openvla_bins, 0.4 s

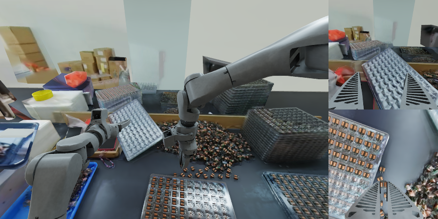R 86 258 618, -1 87 50, -22 -48 85, 17. L -246 60 687, 0 -17 98, 100 0 0, 119. Base. Camera 600, 1 -87 -50

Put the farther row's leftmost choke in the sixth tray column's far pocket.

143 140 101 128 164 149 30 128 128 128 128 128 128 252 128 128 128
